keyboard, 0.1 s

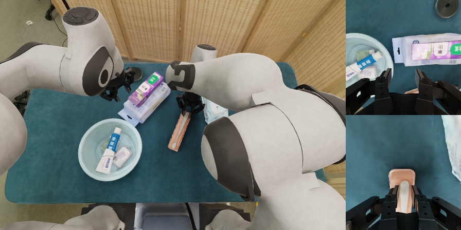R 71 810 332, -15 91 -38, 92 -1 -38, 23. L -182 598 323, 0 100 0, 70 0 71, 42. Camera 854, 0 93 37, 100 0 0

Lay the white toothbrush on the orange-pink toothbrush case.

R> z11
